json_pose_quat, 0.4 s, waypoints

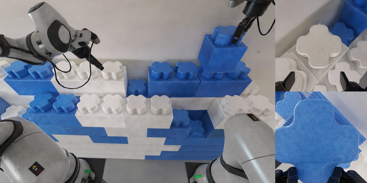R 527 -446 1287, 1 0 -100, 71 -70 1, 57. L 485 253 1153, 30 -31 -90, -71 -71 1, 90. Camera -106 2 1603, 67 4 -74, 4 -100 -2
{"right": {"position": [0.527, -0.446, 1.287], "rotation": [0.003, 0.922, 0.386, 0.005], "gripper": 0.057}, "left": {"position": [0.485, 0.253, 1.153], "rotation": [0.088, 0.901, -0.372, 0.204], "gripper": 0.090}}

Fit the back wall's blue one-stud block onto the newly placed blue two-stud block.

{"right": {"position": [0.526, -0.450, 1.284], "rotation": [-0.002, 0.915, 0.404, 0.003], "gripper": 0.016}, "left": {"rotation": [0.089, 0.901, -0.372, 0.205]}}
